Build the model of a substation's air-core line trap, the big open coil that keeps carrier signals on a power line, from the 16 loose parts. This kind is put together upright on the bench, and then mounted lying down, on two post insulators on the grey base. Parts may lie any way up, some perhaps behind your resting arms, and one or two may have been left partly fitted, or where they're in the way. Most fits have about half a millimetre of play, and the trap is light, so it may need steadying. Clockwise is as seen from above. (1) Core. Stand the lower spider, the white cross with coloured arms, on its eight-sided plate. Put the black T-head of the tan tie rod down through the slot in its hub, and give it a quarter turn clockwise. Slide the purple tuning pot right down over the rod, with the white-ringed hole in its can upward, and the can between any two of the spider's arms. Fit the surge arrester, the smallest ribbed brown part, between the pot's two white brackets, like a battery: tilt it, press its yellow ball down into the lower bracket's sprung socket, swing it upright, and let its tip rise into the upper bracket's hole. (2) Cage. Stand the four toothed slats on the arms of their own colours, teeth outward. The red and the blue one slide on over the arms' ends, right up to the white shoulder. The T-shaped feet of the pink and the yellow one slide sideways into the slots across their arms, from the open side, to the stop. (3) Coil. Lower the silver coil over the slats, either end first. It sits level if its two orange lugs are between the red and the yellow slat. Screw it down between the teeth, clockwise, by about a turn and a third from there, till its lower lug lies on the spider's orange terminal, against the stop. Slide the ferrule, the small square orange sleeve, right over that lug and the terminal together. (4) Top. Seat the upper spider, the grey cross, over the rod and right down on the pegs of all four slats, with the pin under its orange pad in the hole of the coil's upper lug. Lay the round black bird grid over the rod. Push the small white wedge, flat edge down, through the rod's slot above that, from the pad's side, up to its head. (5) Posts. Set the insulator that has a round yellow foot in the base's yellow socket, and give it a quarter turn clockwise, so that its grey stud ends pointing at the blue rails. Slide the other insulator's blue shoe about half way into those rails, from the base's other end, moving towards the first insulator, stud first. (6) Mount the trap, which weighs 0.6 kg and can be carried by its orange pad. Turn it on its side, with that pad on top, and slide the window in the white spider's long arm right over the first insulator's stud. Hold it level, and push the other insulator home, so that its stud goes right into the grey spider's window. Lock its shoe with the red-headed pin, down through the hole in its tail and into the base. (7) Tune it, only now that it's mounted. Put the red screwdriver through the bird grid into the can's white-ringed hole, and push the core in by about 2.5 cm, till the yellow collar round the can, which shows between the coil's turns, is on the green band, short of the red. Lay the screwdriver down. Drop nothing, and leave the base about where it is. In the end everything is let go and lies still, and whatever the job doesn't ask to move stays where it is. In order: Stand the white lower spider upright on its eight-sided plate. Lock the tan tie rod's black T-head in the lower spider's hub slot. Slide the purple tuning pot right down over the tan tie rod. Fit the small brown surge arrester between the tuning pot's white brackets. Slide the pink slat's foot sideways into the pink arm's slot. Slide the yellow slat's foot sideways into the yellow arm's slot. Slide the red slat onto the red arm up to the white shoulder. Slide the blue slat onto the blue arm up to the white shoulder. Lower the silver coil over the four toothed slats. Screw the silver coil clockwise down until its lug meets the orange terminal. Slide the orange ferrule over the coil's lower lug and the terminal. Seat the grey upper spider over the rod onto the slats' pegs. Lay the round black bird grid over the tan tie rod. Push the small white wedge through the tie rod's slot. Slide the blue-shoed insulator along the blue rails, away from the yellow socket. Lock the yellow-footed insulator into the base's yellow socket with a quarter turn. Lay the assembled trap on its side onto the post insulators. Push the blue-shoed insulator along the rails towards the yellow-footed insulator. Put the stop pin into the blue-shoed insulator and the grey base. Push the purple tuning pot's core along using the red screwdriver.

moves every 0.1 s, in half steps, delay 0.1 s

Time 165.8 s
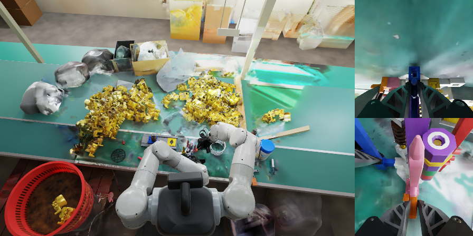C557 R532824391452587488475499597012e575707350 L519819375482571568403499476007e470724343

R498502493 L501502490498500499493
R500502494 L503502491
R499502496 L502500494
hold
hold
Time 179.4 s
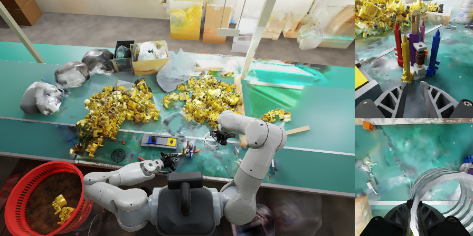C557 R562775385503600502400503506006e575656331 L498812374572547550557500418017e397736307

R392460533497424503495
R380484531497426503495
R378496531497428503495
R386506525497440503495e444530542
R399510523497454503495e429520535
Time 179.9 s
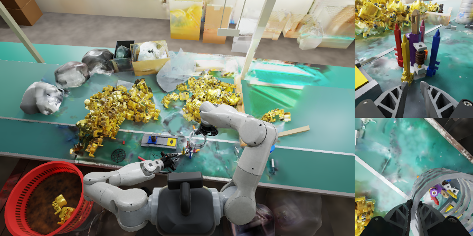C557 R535768393501600501419502441006e571661336 L498812374572547550557500418017e397736307

R444528517497470501495
R474546508499486502495
R491542501e461506510
R496526499e455494502
R507508504
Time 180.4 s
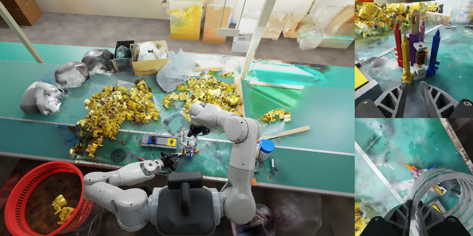C557 R523776395499600499432499426006e560665342 L498812374572547550557500418017e397736307

R503500503
R497498501
R499498502
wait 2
R499506502
R502516501
R503526497
